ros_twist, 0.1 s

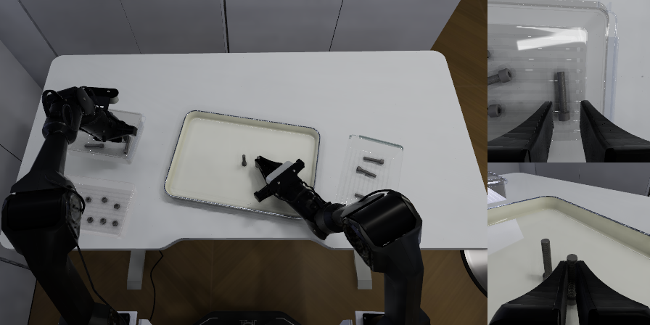R 385 -37 45, 75 62 -21, 63 -77 0, 6. L 450 323 60, 21 -11 -97, -15 -99 8, 22. Camera -14 -14 869, 44 2 -90, 1 -100 -2

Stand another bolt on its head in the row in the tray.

right_twist: {linear: {x: 0.000, y: 0.000, z: -0.008}, angular: {x: -0.02, y: 0.01, z: 0.05}}
right_gripper: {position: 0.000}
left_twist: {linear: {x: 0.007, y: 0.002, z: -0.090}, angular: {x: -0.06, y: 0.18, z: 0.01}}
left_gripper: {position: 0.023}
